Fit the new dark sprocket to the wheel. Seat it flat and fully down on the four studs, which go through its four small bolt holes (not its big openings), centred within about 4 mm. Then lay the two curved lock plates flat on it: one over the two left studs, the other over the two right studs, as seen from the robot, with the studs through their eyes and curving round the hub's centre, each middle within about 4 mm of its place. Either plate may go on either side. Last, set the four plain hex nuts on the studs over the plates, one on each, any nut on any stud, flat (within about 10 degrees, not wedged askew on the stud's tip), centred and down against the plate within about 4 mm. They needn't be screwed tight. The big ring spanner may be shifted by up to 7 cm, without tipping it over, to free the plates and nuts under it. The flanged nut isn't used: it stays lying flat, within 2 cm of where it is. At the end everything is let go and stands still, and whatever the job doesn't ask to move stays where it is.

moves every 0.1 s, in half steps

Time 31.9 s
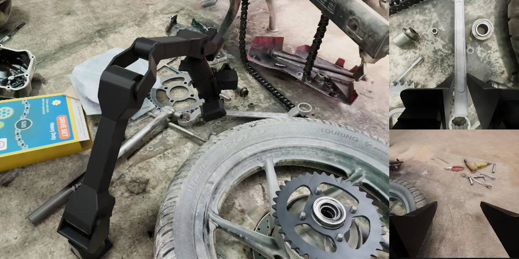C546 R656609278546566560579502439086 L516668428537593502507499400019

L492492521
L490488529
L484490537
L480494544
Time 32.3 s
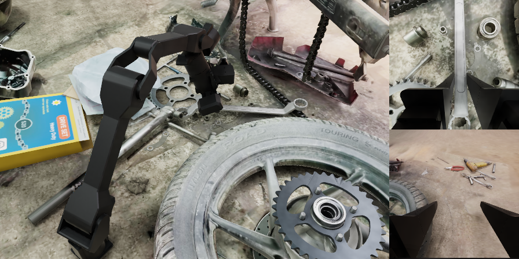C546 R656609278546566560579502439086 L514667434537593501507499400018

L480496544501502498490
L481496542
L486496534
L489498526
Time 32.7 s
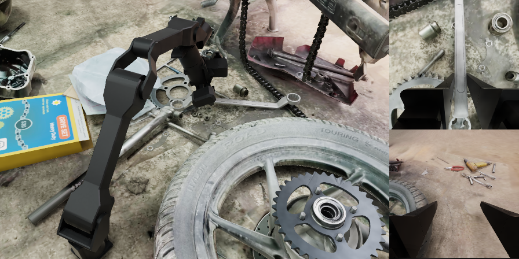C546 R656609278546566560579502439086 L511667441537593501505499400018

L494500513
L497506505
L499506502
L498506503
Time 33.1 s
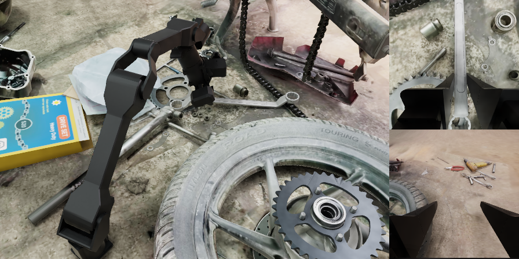C546 R656609278546566560579502439086 L510668442538593501505499400018

L499502502
hold
hold
hold
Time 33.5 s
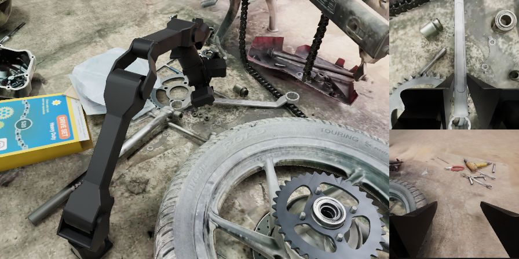C546 R656609278546566560579502439086 L510668442538593501505499400018

hold
L499500502500500500516
L499500502500500500516
L499498502500500500515
hold
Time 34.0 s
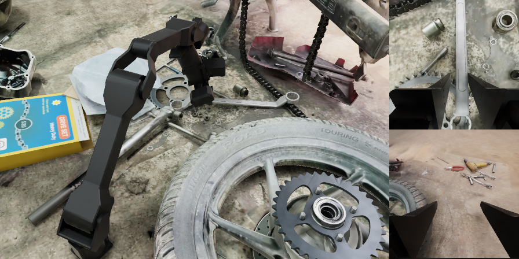C546 R656609278546566560579502439086 L510668443538592502506499400033

L503458495499496497500
L506420490499492495500
L524426453500520496496
L540458414498552499500
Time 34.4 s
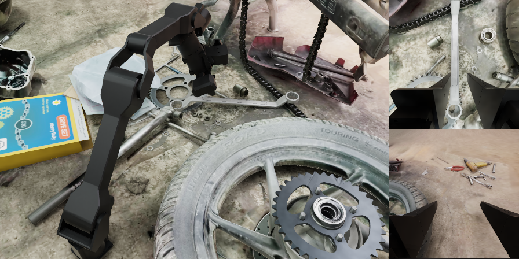C546 R656609278546566560579502439086 L511657440540592501506499400031

L543506409499572502495
L535530427502574501500
L518562459504568500500
L508582479505566499500
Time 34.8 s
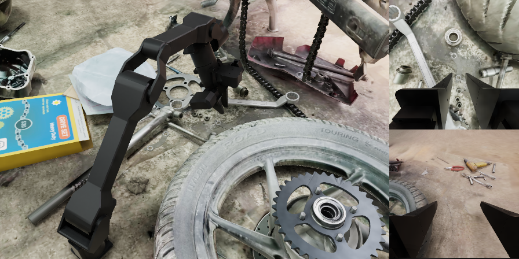C546 R656609278546566560579502439086 L519664425535592480451500413025

L501556494504538498500
L499518497501512498500
hold
hold
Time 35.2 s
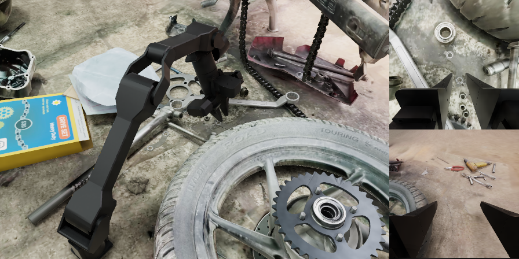C546 R656609278546566560579502439086 L519668424533592478442501419025

hold
hold
L504514498
L506526494497500501500
L507530492
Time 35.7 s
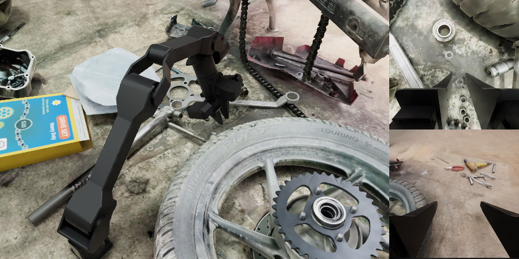C546 R656609278546566560579502439086 L519671424533591477441501419025

L508524495
L504518498
L503512499
L501508498500500500495
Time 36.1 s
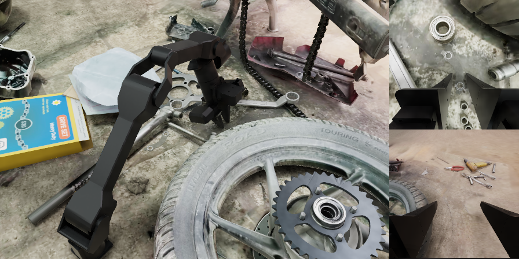C546 R656609278546566560579502439086 L520674423533591476441501419024

L501504498500500500495
L501504498499500502492
L500506500499500502492
L500506500499500502492
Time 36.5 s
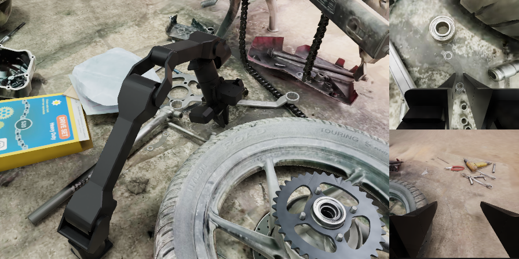C546 R656609278546566560579502439086 L520674423533591476442500419013

L500506500500500500495
L498504499500500500495
L498504499500500500495
L501504498499500502495
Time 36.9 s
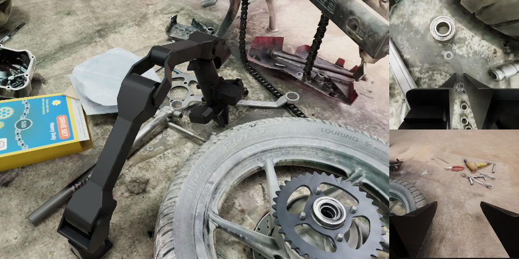C546 R656609278546566560579502439086 L520674423534591477442501419011

L499504497499500502495
L498504499499500502495
L498504499499500502506
hold
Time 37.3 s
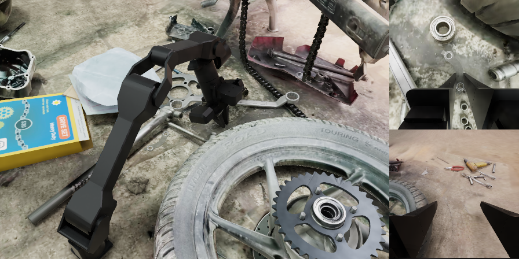C546 R656609278546566560579502439086 L520674423534591477442501419011

L500504500
hold
hold
hold
L502466492498480499500
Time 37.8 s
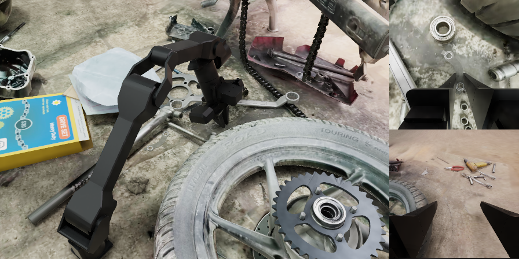C546 R656609278546566560579502439086 L520674423533591477442501419011

L506428487497462501500
L513392475497444501500
L518374466500438500500
L525386440498442499500
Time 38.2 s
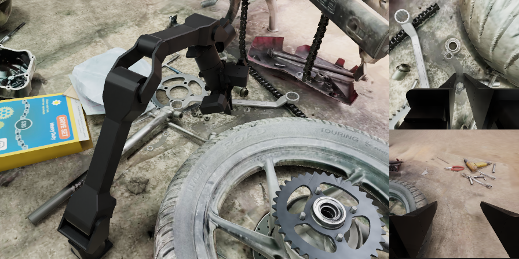C546 R656609278546566560579502439086 L523654417538592490477499403011

L532400421498450499500
L540424400498464499500
L544440389498474499500
L547452384498480499500
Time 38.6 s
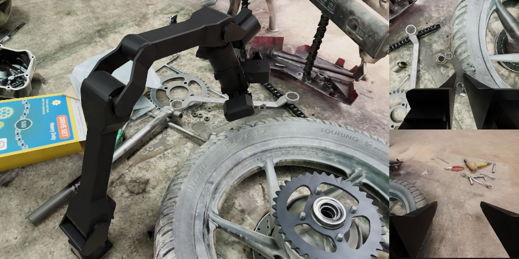C546 R656609278546566560579502439086 L531640398539592499501498400011

L546454383500480500500
L546454383501480498500
L545454384499480497500
L546454383498480499500
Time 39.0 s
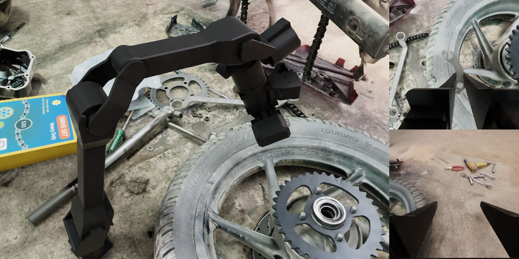C546 R656609278546566560579502439086 L541632374539592505514499401011

L546452385501480498500
L546454383501480498500
L546458383499480497500
L547470381498478499500
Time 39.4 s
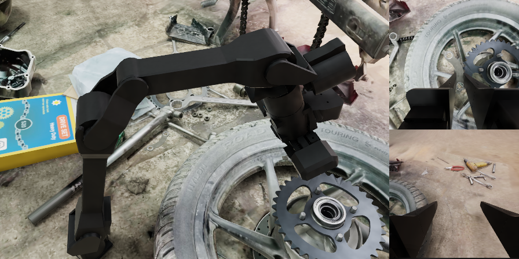C546 R656609278546566560579502439086 L550624351539592511528500404011

L548482379498474499500
L549498377498472499500
L547506381498470499500
L538518399498474499500
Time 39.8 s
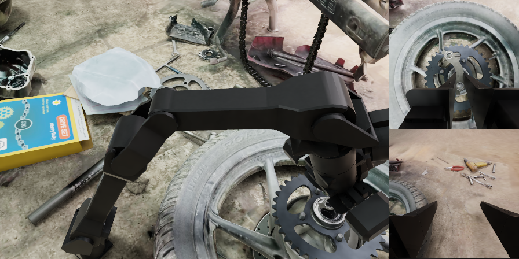C546 R656609278546566560579502439086 L560625327536591518546500411011

L530526420499480497500
L515516460501490498500
L504502486
L501494503
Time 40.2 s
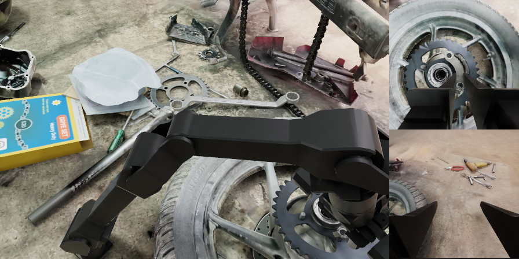C546 R656609278546566560579502439086 L563628319535591521552500414011

L499496502
L498496499
L500496500
hold
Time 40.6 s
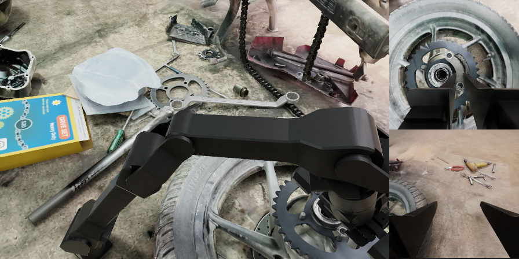C546 R656609278546566560579502439086 L563628319536591521552500414011

hold
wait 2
L499510502499498502500
L501518503500496504500
L499520502
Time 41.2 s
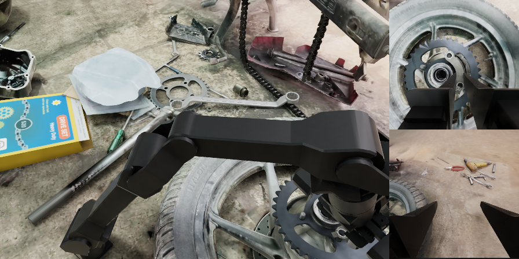C546 R656609278546566560579502439086 L563630319534592521552501415011

L500514500
L500512500
L500508500
L500508500
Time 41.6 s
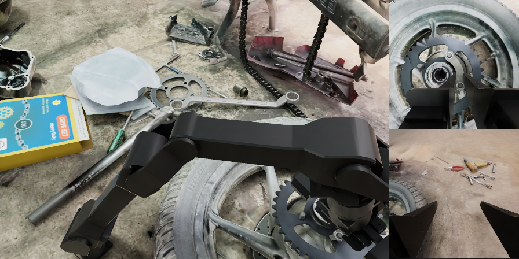C546 R656609278546566560579502439086 L563632320533592522553501415011

L503508499
L503506499
hold
hold
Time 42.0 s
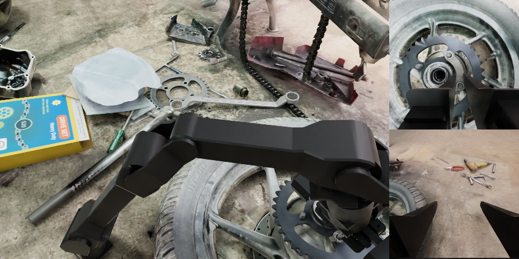C546 R656609278546566560579502439086 L563633319533592522553501415011

hold
L500500500500500500514
L501498498498500499508
L501498498
